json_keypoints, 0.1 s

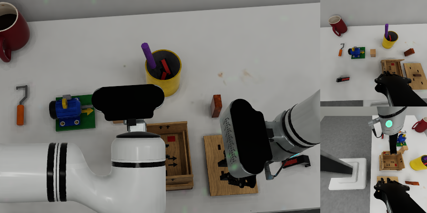R 258 -98 111, -1 34 -94, 100 -1 -1, 18. L 312 46 89, 33 -1 -94, -2 -100 1, 4. Camera 101 35 795, 39 -4 -92, -9 -100 0
{"right": {"points": [259.1, -138.6, 223.7, 239.2, -97.8, 111.0, 277.0, -98.3, 110.5]}, "left": {"points": [272.5, 46.9, 202.1, 312.3, 33.8, 89.1, 312.6, 57.4, 88.9]}}

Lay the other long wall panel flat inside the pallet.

{"right": {"points": [259.0, -138.6, 223.5, 238.9, -97.7, 110.9, 277.2, -98.2, 110.4]}, "left": {"points": [273.6, 58.8, 205.0, 313.1, 28.9, 95.2, 313.4, 48.6, 91.8]}}
